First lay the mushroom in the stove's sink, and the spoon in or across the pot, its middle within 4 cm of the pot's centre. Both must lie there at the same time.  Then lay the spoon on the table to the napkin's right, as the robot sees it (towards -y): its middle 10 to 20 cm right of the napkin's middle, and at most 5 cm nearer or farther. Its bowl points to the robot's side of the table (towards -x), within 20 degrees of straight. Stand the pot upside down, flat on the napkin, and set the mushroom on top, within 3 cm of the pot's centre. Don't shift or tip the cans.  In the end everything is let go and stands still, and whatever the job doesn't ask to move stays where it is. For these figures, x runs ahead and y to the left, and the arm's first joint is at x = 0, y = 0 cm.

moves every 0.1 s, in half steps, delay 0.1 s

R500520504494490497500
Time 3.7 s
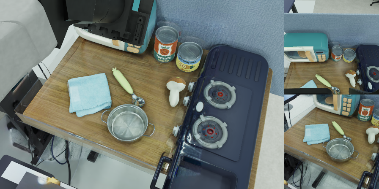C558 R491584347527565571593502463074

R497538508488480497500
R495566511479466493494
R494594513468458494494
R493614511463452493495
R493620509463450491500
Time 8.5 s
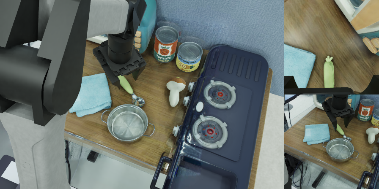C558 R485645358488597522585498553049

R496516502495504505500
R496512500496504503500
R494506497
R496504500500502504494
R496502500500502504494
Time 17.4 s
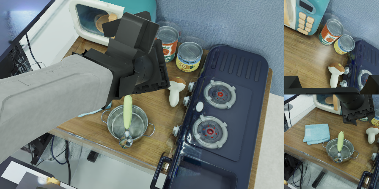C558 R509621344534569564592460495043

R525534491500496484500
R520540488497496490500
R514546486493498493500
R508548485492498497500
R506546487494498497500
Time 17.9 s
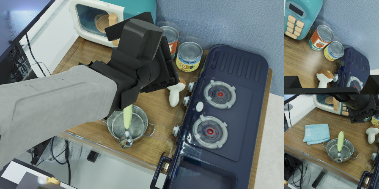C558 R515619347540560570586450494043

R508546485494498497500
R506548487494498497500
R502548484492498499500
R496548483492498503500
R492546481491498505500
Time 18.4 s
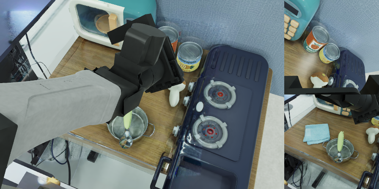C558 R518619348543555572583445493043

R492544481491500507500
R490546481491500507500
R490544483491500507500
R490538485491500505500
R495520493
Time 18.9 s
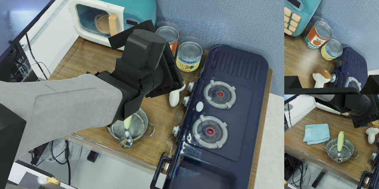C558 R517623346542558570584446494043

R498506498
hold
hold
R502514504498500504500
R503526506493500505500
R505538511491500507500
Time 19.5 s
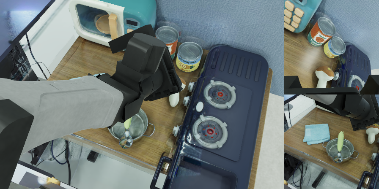C558 R517628345541561568585448496043

R510538515491502507500
R515530522493502505500
R519516528498502504500
R520500531500502500500
R520494531502502500500
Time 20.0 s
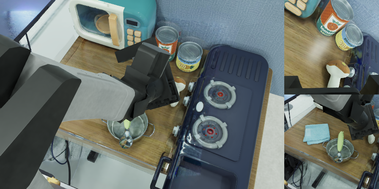C558 R516640345536570561588453501043

R519494528
R515494524502504498500
R515494522502504500500
R515492526
R513490526502502500500
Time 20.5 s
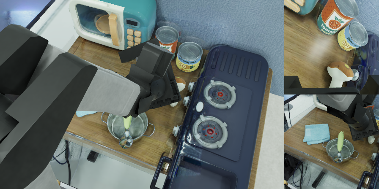C558 R517643346535572560589454502043

R511490522
R510490519
R508490517504502498495
R508490517504502498495
R508490515504502498495
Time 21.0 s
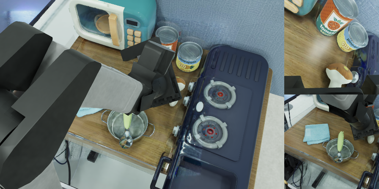C558 R518643347535572559589455502036

R508488515504502498495
R505488511504502500495
R503490508
R502494504
hold
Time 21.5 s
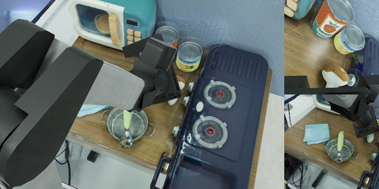C558 R519642349536571560589454501031

R502502502
R503504504
R502504504
R500504502
R500504500498500500495
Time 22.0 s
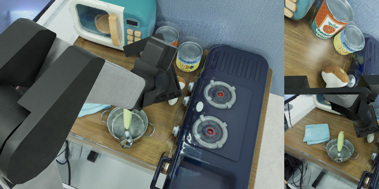C558 R520642349536571560589455500031

R500502500500500500495
R502502500500500500495
R500502500500500500495
R500502500500500500495
R500502500500500500495
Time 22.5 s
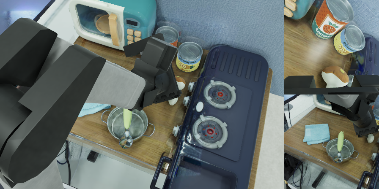C558 R520642349536571560589455500020

R500500500500500498495
R500500500500500498495
R500500498500500500495
R500502498498500500495
R500502498498500500495
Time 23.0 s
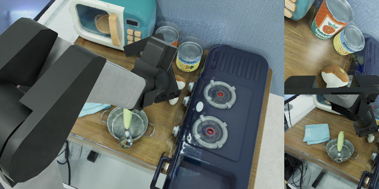C558 R520642350536571561589454500017

R498502498498500500508
hold
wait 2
R498482498502500496500
R498464498507500495500
R495424495513500490500
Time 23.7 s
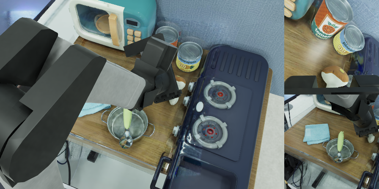C558 R520642350536571560589454500017

R493386495520500484500
R494380485524504483500
R491402473524508485500
R492448453519522496500
R493478441517534508500
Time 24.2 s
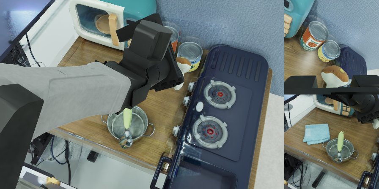C558 R520621348545558568584446491017

R502492432520542515500
R505494428522548515500
R510496421524552515500
R512496421526552515500
R512496421526552515500
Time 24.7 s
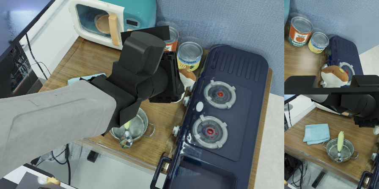C558 R522619335558554560581456461017

R511496423526552515500
R509498423526552515500
R508502420526552517500
R506504420526552517500
R503504422526552515500
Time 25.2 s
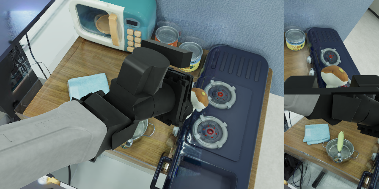C558 R526618321570552549568469434017

R503504422526552515500
R503506422526552515500
R505506424526552515500
R503506426526550515500
R503506426526550515500
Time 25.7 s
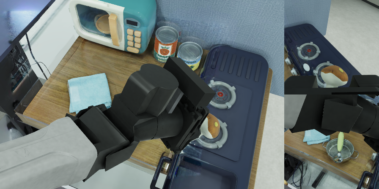C558 R530617304579554529542488410017

R503504428527550513500
R504502432529550512500
R504500434529548512500
R505512442523544513500
R504522454516538514500
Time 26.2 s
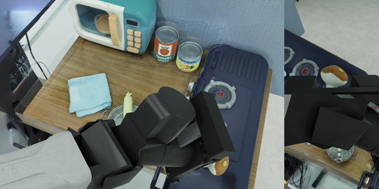C558 R531620289579560512514502401017

R503540474506524517500
R502550486500514520500
R501546492496506518500
R504520497499504508500
R508510501500504504500
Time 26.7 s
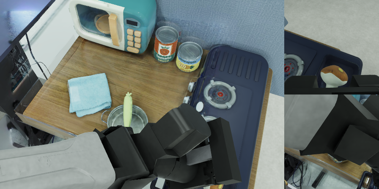C558 R530631283570571502501501400017

R510508501500502502500
R510512501500502502500
R510510501500502502500
R510506501
R510506501500502500500
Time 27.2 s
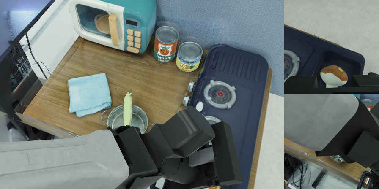C558 R529636283566575500501499400017

R512504503500502500500
R510506501498502502500
R512500503
R514492504
R512488503503502494500
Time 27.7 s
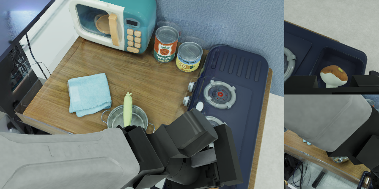C558 R529639283563577498501497400017

R512488503503502494500
R512488503503502494500
R512488503503502494500
R510490503503502494500
R508492503
R504494502
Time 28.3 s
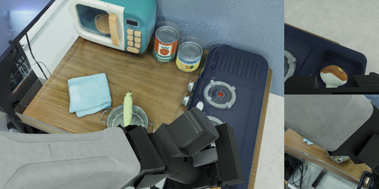C558 R530638283565576498500497400017

R502496502
hold
hold
hold
R500498500502498500527
R500498500502498500527
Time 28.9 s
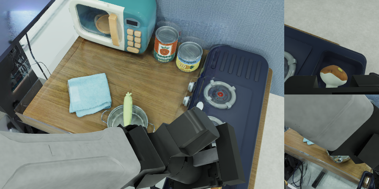C558 R531638283565576497499497400029

R500498502502498500515
hold
hold
hold
hold
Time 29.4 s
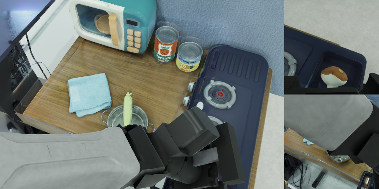C558 R531637283566575498499498400044

R500484502502498496500
R500466500505500491500
R498438500510500483500
R496422500513500479500
R487436510508488485500
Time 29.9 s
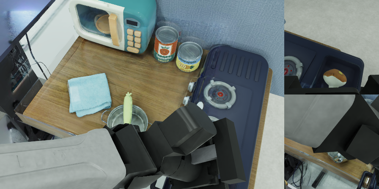C558 R531627284573569503500504400044

R479456520501478492500
R466484530492464501500
R459500541485454506500
R454506549483448508500
R454506549483446508500
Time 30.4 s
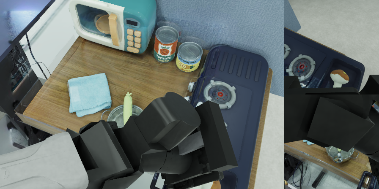C558 R527621288574566513515503401044

R456502547483446508500
R456500547483446506500
R456502549483444506500
R454504547483444506500
R454504547481446506500
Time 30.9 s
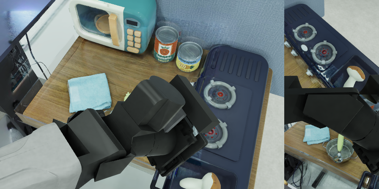C558 R518622300562572532550495413044

R454504547481446506500
R454506545481446506500
R455510543481446508500
R453512543481446508500
R453512543481446508500
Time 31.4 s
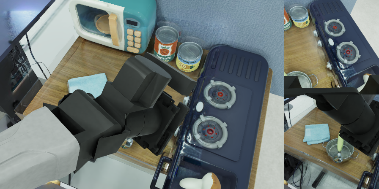C558 R509621311547577543575490435044

R451512542479446508500
R453514541479446508500
R455514539481446506500
R455516537481446506500
R458520533483452506500
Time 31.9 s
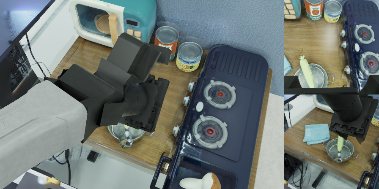C558 R500622320529583548593488464044

R462522528485460506500
R467524520485468504500
R472522517487474505500
R476520513489478505500
R479518510489480505500
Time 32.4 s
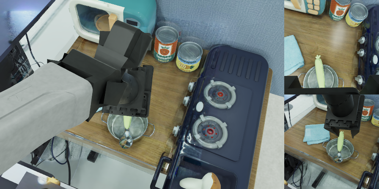C558 R495624326519585548598489482044

R479520510490480503500
R479520510490480503500
R479520508490482503500
R485516504492486503500
R488514503492490503500
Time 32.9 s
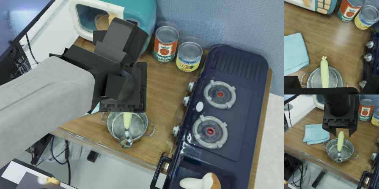C558 R492625328514587548599489491044

R490514501492492503500
R490514499492494503500
R490514497492494503500
R490514497492494503500
R492510497494496501500
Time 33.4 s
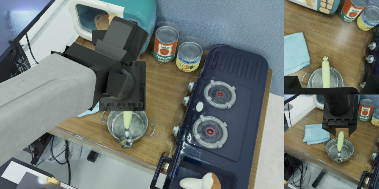C558 R491627328512588546599490494044

R496506500
hold
hold
hold
hold
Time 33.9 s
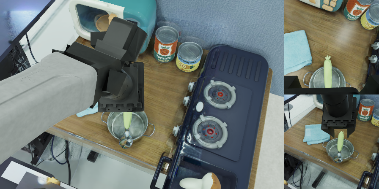C558 R490627328511589545599490495044

hold
R500514500496502503500
R500528502491502507500
R500542504485502510500
R499544506485502510500
R499538508489502509500
R499522508495502505500
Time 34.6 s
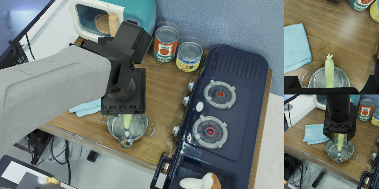C558 R490635328506593536600495496044

R501516510498504504500
R501514512498504504500
R501518510498504504500
R499518508497504506500
R499516508497504506500
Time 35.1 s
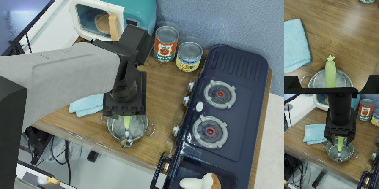C558 R490640328503595530600498497044

R499516510497504506500
R499514508500506504500
R497510506500504504500
R497504506
R497502506502504502494
